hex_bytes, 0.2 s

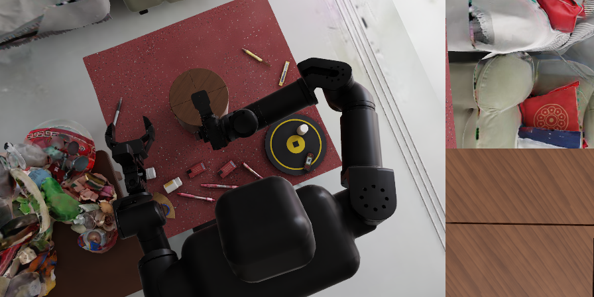R -40 1200 229, -9 97 21, 92 0 39, 72. L -295 1077 244, -21 27 94, 98 -1 22, 94. Camera 1349, 0 99 13, 100 0 0

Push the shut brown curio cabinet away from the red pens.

84280D80C7F982780F5CE800800800800800800000
